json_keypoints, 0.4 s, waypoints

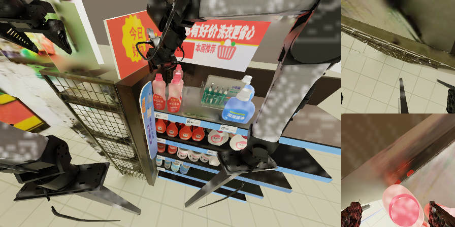R 343 25 228, 54 32 -78, 52 -86 1, 61. L 275 354 303, 46 1 -89, 0 -100 -1, 94. Camera -126 27 367, 75 -13 -65, -12 -99 6
{"right": {"points": [277.5, -12.7, 321.2, 321.8, 60.1, 227.5, 363.7, -9.3, 228.5]}, "left": {"points": [220.2, 353.2, 409.3, 275.1, 296.9, 302.2, 275.6, 410.9, 303.3]}}

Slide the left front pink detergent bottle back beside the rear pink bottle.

{"right": {"points": [279.7, -21.1, 294.6, 324.8, 53.3, 202.5, 367.3, -16.2, 203.1]}, "left": {"points": [220.2, 353.2, 409.4, 275.0, 296.9, 302.3, 275.6, 410.9, 303.4]}}
